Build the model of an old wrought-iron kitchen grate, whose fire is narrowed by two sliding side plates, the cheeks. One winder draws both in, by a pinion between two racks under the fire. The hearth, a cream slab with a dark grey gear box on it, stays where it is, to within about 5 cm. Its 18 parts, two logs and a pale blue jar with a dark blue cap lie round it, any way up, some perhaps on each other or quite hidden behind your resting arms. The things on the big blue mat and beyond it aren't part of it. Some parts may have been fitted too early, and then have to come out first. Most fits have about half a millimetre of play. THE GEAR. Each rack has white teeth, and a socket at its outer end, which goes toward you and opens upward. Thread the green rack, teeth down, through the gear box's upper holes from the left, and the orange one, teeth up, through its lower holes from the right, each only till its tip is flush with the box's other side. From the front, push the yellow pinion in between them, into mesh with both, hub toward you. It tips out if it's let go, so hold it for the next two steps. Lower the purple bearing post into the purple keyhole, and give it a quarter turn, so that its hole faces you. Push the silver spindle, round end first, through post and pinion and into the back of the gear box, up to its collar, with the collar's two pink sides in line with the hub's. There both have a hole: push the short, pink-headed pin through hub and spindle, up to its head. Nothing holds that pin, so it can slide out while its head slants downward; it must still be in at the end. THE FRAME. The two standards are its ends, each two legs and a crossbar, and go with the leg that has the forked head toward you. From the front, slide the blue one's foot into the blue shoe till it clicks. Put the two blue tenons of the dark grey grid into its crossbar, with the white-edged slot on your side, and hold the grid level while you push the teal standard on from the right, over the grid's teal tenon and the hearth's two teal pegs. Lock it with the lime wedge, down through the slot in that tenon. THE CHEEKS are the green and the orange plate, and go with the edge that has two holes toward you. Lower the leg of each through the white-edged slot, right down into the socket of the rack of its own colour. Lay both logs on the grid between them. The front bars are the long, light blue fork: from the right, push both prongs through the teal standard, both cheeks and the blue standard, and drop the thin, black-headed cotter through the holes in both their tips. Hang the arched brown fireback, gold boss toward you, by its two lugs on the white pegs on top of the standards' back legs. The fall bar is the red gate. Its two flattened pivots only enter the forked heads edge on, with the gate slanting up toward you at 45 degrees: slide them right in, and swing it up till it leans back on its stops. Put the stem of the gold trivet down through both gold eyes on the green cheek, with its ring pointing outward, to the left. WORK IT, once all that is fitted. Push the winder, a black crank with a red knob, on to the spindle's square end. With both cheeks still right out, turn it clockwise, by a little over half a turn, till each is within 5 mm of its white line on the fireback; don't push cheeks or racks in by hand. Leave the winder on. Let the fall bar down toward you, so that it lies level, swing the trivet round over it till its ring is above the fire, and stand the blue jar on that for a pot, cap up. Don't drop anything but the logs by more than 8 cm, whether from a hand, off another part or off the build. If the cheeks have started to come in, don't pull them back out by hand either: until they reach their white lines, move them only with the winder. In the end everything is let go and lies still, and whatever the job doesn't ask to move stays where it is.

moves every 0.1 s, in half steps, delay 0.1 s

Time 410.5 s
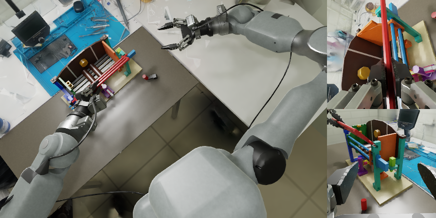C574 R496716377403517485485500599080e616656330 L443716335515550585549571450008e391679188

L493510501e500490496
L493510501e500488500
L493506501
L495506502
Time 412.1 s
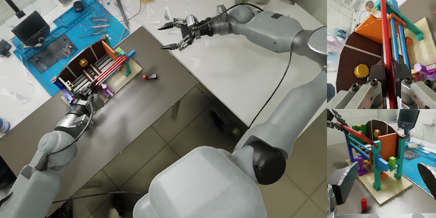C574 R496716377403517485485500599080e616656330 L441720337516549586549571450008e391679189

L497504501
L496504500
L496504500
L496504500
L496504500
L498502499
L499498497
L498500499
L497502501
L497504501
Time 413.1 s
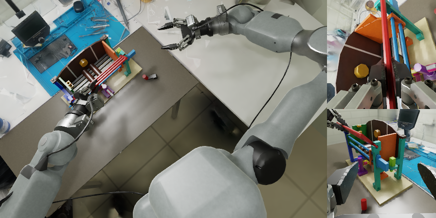C574 R496716377403517485485500599080e616656330 L441720337516549585550571450008e391679189

L496504498
L496504498
L496504500
L496504500
L496504498
L496504498
L496504498
L496504498
L496504498
L497502501
L499500502
L501498498
L500496496500502500493
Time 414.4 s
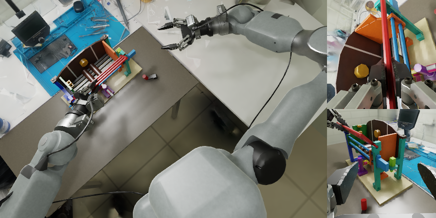C574 R496716377403517485485500599080e616656330 L441720337516549586550571450008e391679189

L502496496
hold
hold
hold
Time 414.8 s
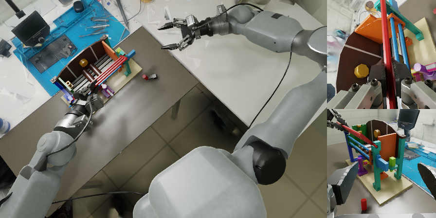C574 R496716377403517485485500599080e616656330 L440720337516549585549571450008e391678188

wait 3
L500500500499498502492
L497504501
L498504504
L497506505
L496506505
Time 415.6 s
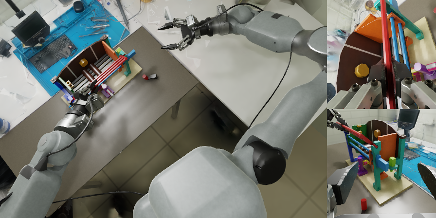C574 R496716377403517485485500599080e616656330 L440720337515550585549571450008e391678189

L496504503
L496506500
L496506500
L496506500
L496506500
L496506500
L496506500
L496504498
L497502496
L500500496
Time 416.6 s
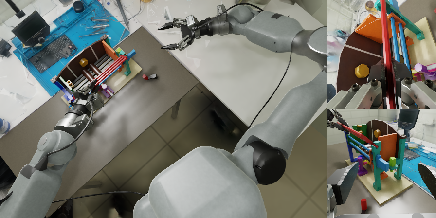C574 R496716377403517485485500599080e616656330 L440720337516550585549571450008e391678189

L500498496
L504496497
L505494498
L506492496
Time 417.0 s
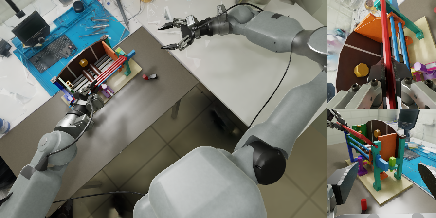C574 R496716377403517485485500599080e616656330 L440720337515550585549571450008e391678189

L506490496
L506492496
L504496497
L503496499
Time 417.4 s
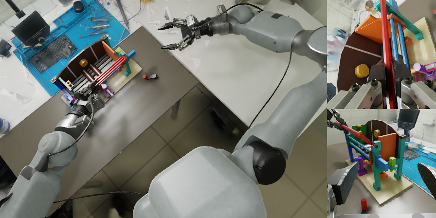C574 R496716377403517485485500599080e616656330 L441719336515550585549571450008e391678188

L503496499
L503496499
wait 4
L498504504
L496508505
L496508505
L496506505
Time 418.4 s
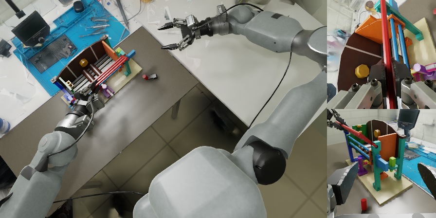C574 R496716377403517485485500599080e616656330 L441719337515550585549571450008e391678189

L497506505
L497506505
L496506503
L495504502
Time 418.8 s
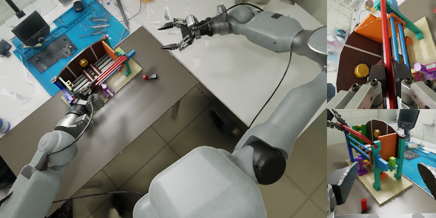C574 R496716377403517485485500599080e616656330 L441720337515550585549571450008e391678189

L495504502
L496504500
L497504501
L497504501
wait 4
L498502499496500498493
L496500498495500497492
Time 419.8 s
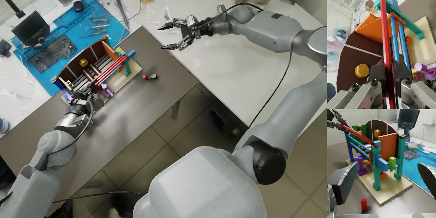C574 R496716377403517485485500599080e616656330 L440720337516550585549571449008e391678189

L496498500491500491492
L497498501488500488493
L496496503487500485493
L498496504485500484492
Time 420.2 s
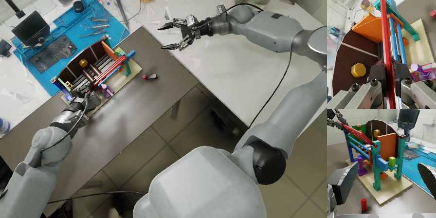C574 R496716377403517485485500599080e616656330 L440719337520554582554564445008e391677190

L496496505480500482492
L493498506477500478493
L493498506477500478492
L496498505477500478492
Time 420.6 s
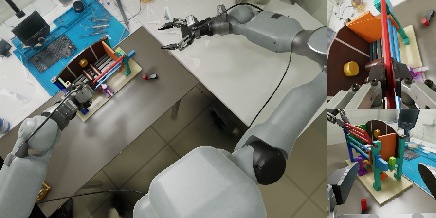C574 R496716377403517485485500599080e616656330 L440719338529562573562546436008e390676195

L495498506477500478492
L493498506477500478492
L493498506477498478492
L496498505478498476492e499476535
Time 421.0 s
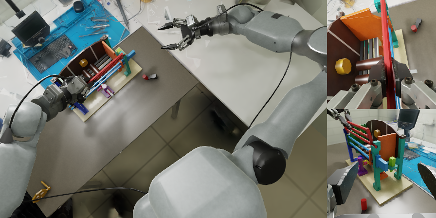C574 R496716377403517485485500599080e616656330 L439718338539568562567524430008e390674202

L496500505478500476492e501472536
L493500506477500478492
L495500506477500478492
L495500506477500478492
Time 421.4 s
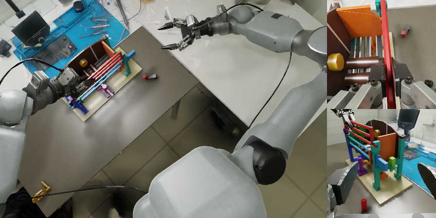C574 R496716377403517485485500599080e616656330 L438718339551570550570501428008e390670210

L496500505480500482493
L496500503483500483492e507472532
L499502502488500488493e506468525
L497504501490500493492
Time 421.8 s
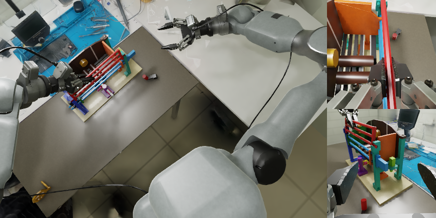C574 R496716377403517485485500599080e616656330 L437718340560568541569482430008e391668217

hold
hold
hold
hold
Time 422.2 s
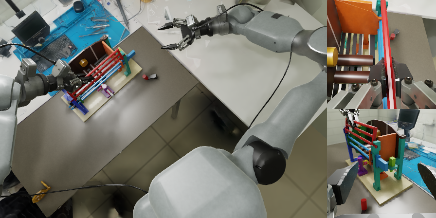C574 R496716377403517485485500599080e616656330 L437718340562568539568478430008e391666219

L501502498500500500524
L500502500500500500524
L502500501500500500519
L502498501500500500505
hold
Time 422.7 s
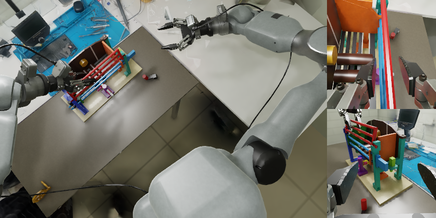C574 R496716377403517485485500599080e616656330 L437719340562568539568478431030e391666219

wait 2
L497492496
L493484492501500503500
L481476489
L475472486e505464489
